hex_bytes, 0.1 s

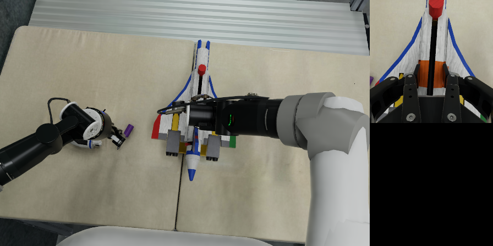R 35 820 403, -4 85 53, 100 6 -3, 38. L -196 893 365, 15 94 30, 76 8 -65, 28. Camera 962, 0 92 40, 100 0 0

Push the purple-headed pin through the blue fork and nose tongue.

81F7F87C5800800800FFF81882381C805817789B01
